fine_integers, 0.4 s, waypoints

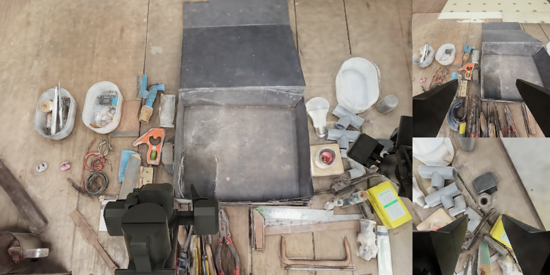R 448 -285 99, 30 -20 -94, -55 -83 0, 51. L 357 197 278, 75 3 -66, 3 -100 -1, 86. Camera 272 95 895, 29 5 -96, 1 -100 -5
44782,-28538,9865,28648,-8639,5242,5094,35721,19735,27797,-28472,-304,-12794,8557

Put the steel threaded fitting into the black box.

45435,-28995,8697,28512,-9132,4793,5170,35727,19736,27825,-28468,-304,-12803,8557
